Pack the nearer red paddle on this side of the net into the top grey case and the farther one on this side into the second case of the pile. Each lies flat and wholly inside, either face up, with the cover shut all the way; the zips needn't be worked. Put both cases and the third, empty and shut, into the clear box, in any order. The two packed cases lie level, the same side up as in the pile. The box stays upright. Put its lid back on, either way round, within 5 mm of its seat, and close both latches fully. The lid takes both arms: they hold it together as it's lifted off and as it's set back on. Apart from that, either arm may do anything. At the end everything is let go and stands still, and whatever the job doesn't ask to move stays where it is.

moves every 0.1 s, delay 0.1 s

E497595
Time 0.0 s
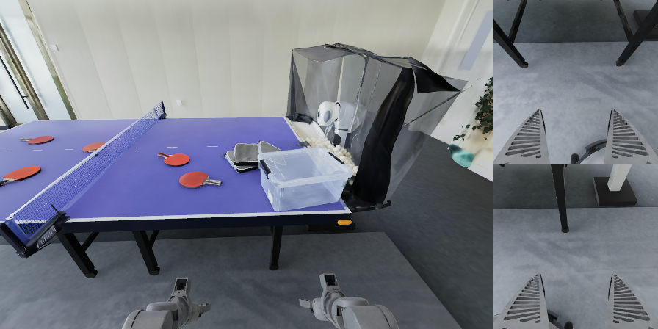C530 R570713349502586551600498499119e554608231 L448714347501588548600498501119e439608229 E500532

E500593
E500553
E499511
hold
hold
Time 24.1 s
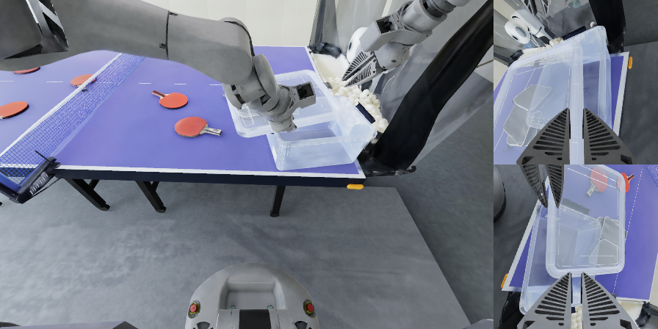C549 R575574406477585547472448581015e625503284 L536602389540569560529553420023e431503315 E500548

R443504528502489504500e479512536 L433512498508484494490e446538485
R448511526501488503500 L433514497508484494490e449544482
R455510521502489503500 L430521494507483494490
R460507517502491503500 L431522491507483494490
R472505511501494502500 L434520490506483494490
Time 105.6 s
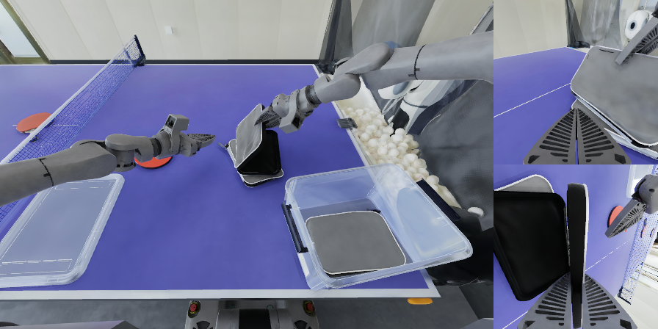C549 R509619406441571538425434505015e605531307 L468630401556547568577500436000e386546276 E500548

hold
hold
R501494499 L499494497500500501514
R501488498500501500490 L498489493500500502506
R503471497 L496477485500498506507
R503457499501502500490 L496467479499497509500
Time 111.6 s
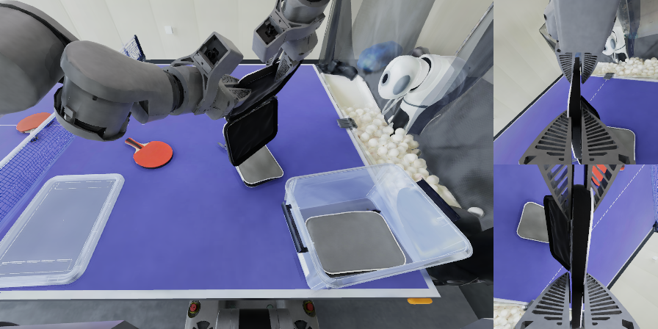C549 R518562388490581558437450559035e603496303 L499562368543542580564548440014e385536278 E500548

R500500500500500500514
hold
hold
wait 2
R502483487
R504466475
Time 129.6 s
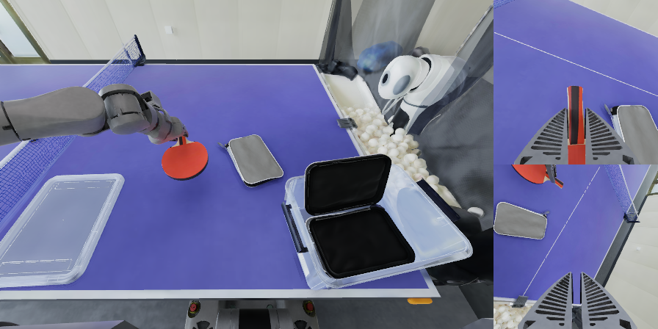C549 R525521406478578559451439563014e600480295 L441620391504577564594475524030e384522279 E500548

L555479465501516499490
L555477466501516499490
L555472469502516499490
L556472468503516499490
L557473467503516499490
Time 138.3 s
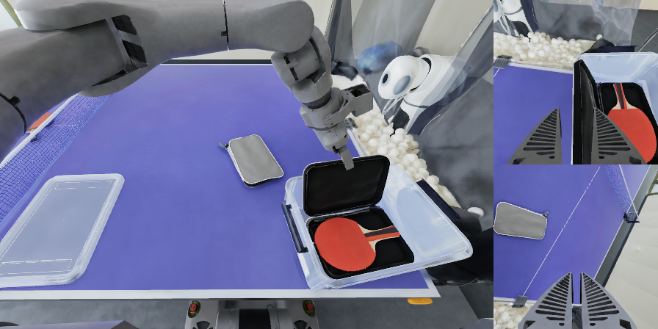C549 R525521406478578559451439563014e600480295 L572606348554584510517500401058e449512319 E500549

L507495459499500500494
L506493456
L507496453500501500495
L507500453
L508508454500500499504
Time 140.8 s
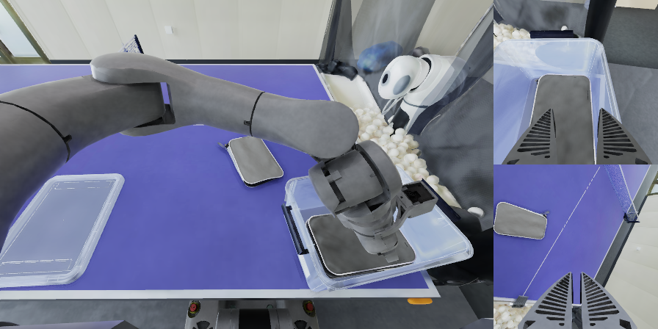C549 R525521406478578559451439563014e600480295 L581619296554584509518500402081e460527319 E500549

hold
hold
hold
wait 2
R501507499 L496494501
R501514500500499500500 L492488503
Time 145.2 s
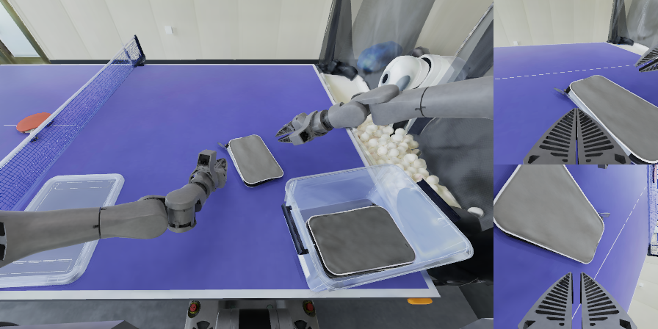C549 R533640411452573549443431546014e610542301 L477645383518547586598500479000e395563279 E500549

R495536505 L511528517
R494538502 L514528516
R493533499 L515522513501500499500e521523502
R493523496 L513514508e515518499
R493515495 L511513500
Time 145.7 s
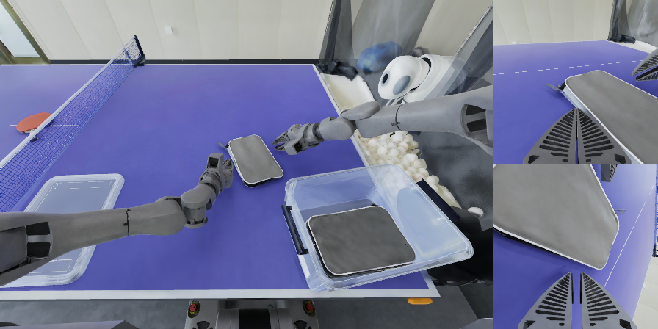C549 R531654413451573549443431545014e604550303 L482655391518546587598500479000e403571283 E500549

R494506497 L507506499
R494502498 L503501500
R496500499
R497500498
R498500498
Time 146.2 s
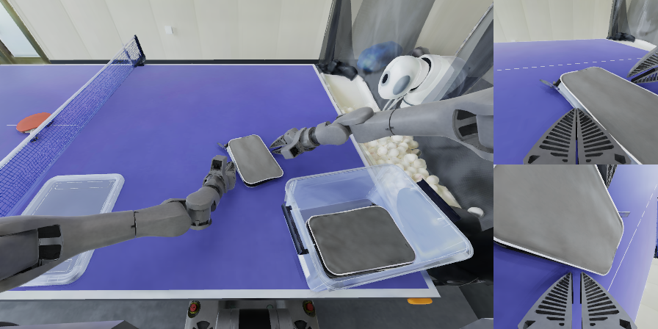C549 R528657412452573549443431545014e602551304 L484658391518546587598500479000e405573283 E500549

R498500498
R498500498
R498500498
R499500498
R499500498
R499500499
R500500499
R500494499500499500500
R500488499500498499500
R499481498501496499507
R499478497502495500507
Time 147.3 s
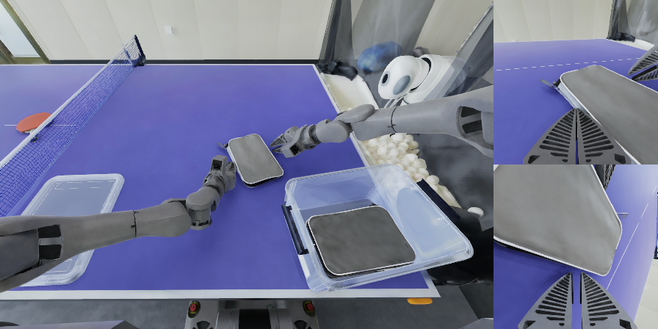C549 R528654412451573548442432544015e603550304 L484658391518546587598500479000e405573283 E500549

R498476494501493502518
R497475493499492504515
R494475491495495508522
R491476490492499511515
R487477486486507515519 Le500504495
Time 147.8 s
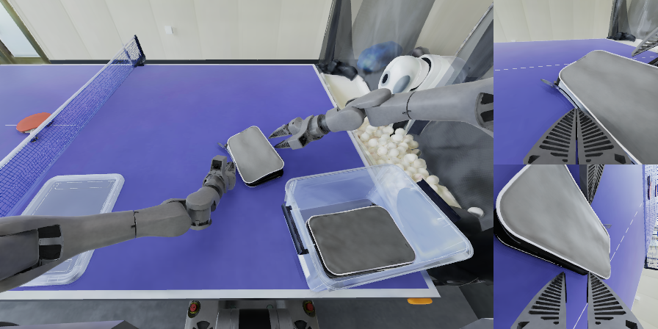C549 R527642410442570542443429541042e605546303 L484658391518546587598500479000e405574282 E500549

R485480482480513517512 L501499500e499504494
R489481485486506512508 L502500498
R493480491495497506500 L501499499
R491479494500494503500 L499497500
R486477496502495502500e499499501 L496497500
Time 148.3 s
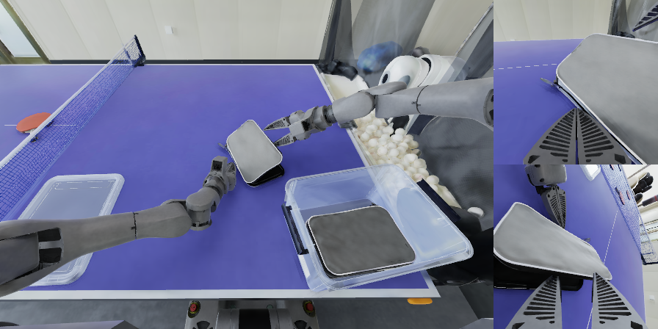C549 R521632403432566532460430559058e606545303 L484658390519547586598500479000e405574281 E500549

R482476498509490497500e500495502 L494498500
R484482497515485493500 L493499499
R482484500518483492500 L485493495
R480486503518482491500 L479487492
R480491504516483491500 L472473485
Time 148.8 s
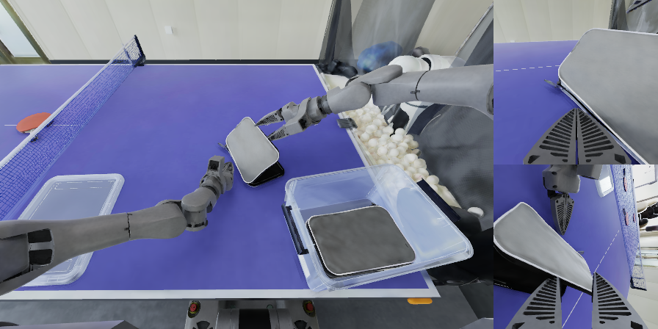C549 R512623401430566529442425532058e604542305 L481656389519546587598500478000e401572279 E500549

R480492505515483491500 L469463478e466473475
R481495504515483491500 L471464478e469473475
R481495504515483491500 L476477475
R485499505514484491488 L483485484
R489504505514485491488 L487490491
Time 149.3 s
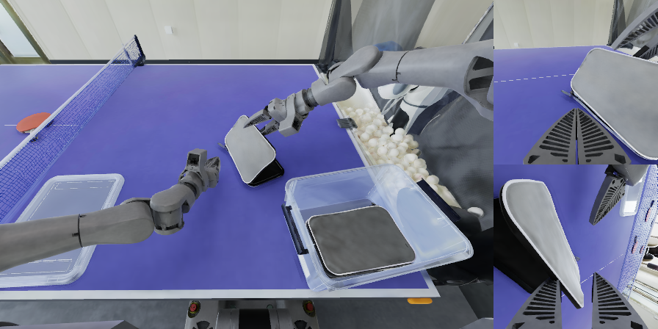C549 R502622402433570526427432492055e597539311 L471639380519546587598499479000e389560271 E500549

R493506504512487493488 L492497496
R493504505510490495500 L495500498
R497502505506494496500 L497501499
R498500504504496498500 L497502499
R500499504502498499500 L497502499
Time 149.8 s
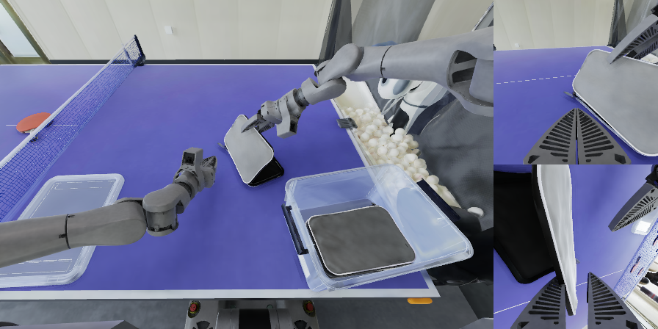C549 R498625402435572525424443468039e592537314 L469637379519546587598500479000e387557269 E500549

R502499503 L497502499
R502500502501501499461 L497502499
R502500502501501500461
R502498503500501500481
R502499502500500500488
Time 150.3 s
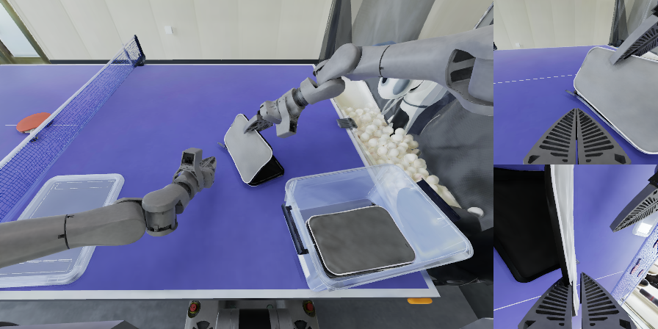C549 R499625403436572525424445466013e591537314 L468637378519546587598500479000e387557269 E500549

R499499500500500500488
R500500500500500500488
hold
hold
hold
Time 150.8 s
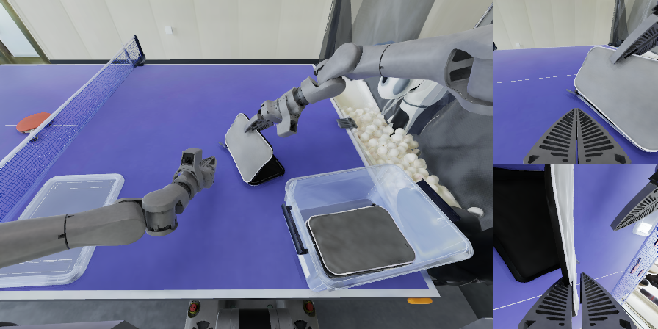C549 R499625403436573525424444466013e591537314 L468638378519546587598500479000e387557269 E500549

hold
R501493500 L501494498502501501514
R502487500500501500490 L502488496504502502507
R504471501500502500490 L505474490508504505513
R506458502500503501490 L507463485510505508507
R506447504501504501490 L511452482511506512521
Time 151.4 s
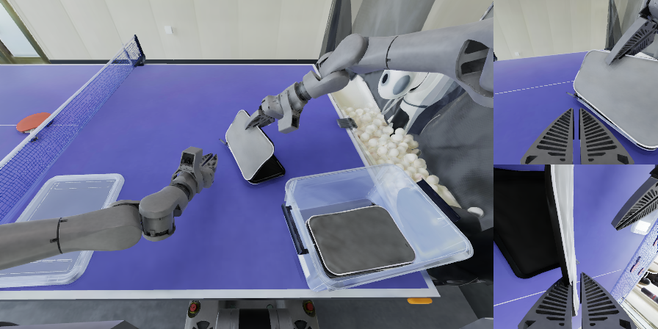C549 R500618403436573526423444468013e593533313 L470630376520540589597507476011e386555267 E500549

R508445504501504500490 L513445481512507514517
R507443505501504501490 L516440482512509516525e492481489
R507443505501504501490 L516439484510509518518e492479491
R508444504501504500490 L519448479505510518523
R508443504501504500490e506483495 L522445482504511518515
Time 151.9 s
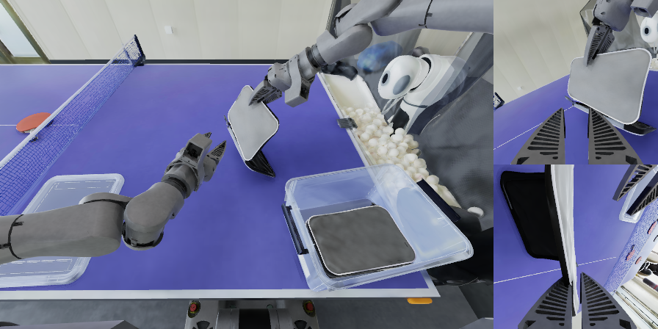C549 R503593405438572531422444474013e600522310 L478602367523530592587537466047e382545264 E500549

R512447505502512501490e521487485 L523440488505512516510
R519456505501521502490 L523440491504513514500
R523460507503526503490 L520450494502512511500
R523463509504528503490 L516456496502511508500
R522475505503528503490 L510469498502507505500e498483489
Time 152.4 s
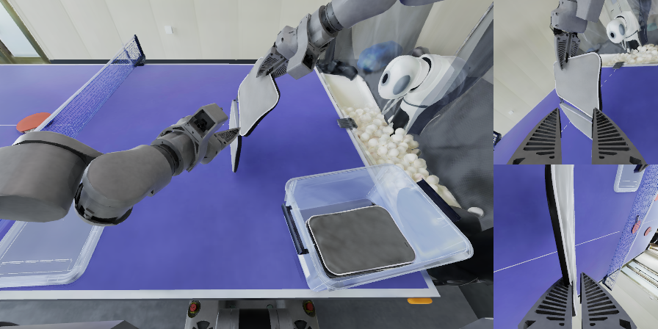C549 R511571408449570550418442497013e610515303 L489579361535535587567556450059e380529264 E500549

R519483502503527503490 L505479500502504503500e499494491
R516495496502526504490 L504502496498502501500
R513503490502526504490e499509502 L501503499
R510512482500524503490e492510509
R505518477498522503490
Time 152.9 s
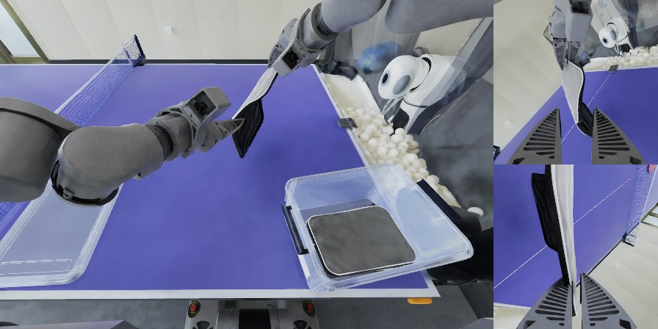C549 R520567407474565571428438531013e614515299 L491572360539536585562559448059e380525262 E500549

R501516477497518503490
R498512478498514502490
R498508484498508501490 Le499508495
R498505489499505500490 Le499510494
R500502495 L501510496
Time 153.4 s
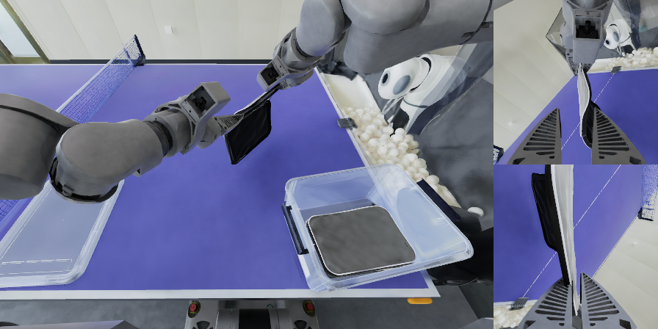C549 R522573398491568573442437551013e607516305 L491572361538535585562559448059e380526262 E500549

R499501498
L499494501
L499495501
hold
hold
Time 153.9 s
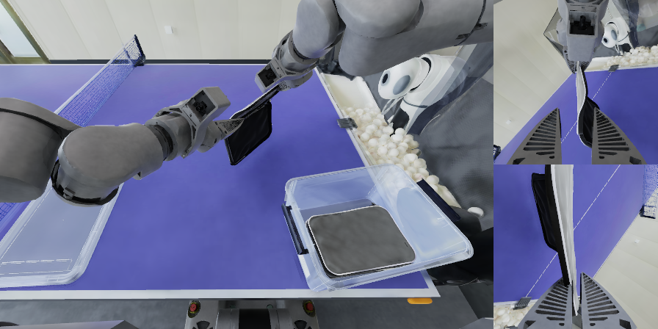C549 R522573397492568573442437552013e606516306 L491572360538536585562559448059e380527261 E500549

hold
hold
hold
L502501504
L504503509
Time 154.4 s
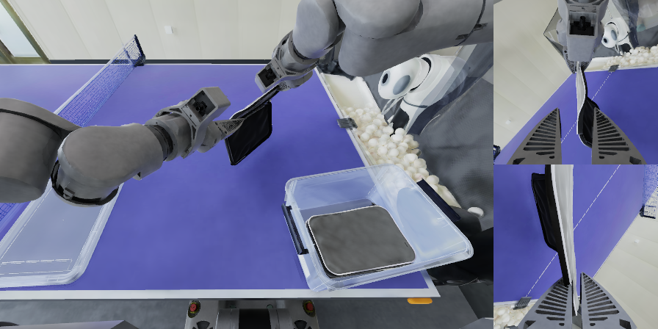C549 R522573397492568573442437552013e606516306 L491572361538536585562559448059e380529262 E500549

L508506518501501500490
L512506525501501500490
L513508525501500500488e515545525
L514505525501500500495e516538523
L511509515499500500495
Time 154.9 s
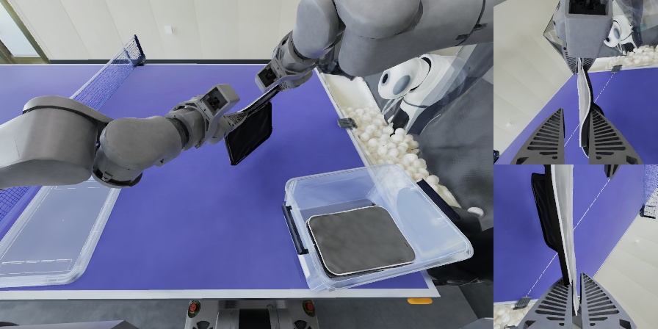C549 R522573397492568573442437552013e606516306 L496575371539535585561560448044e383542271 E500549

L506502512
L502498507
L500498503
L499499501501500500460
L499499501501500500460
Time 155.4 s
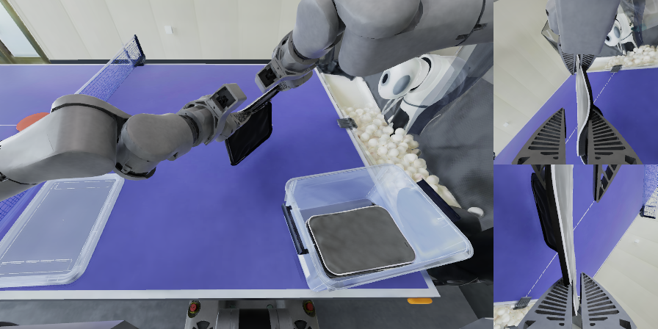C549 R522573397492568573442437552013e606516306 L498577374539535585561559447030e386548275 E500549

L498498501501500500481
L498498501501500501489
L498498501501499501489
L498498501501499500489
L499498501
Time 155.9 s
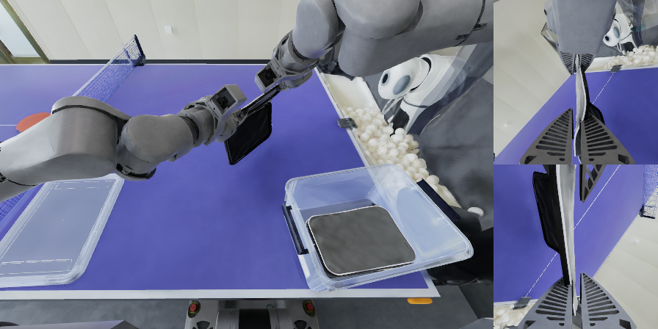C549 R521573397492568573442437552013e606516306 L498578374539535585561559447012e386548275 E500549

L499498501
L499498501
L499498501
L499498501
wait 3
R500500499500500500514
R500500499500500500512
R500500499500500500510
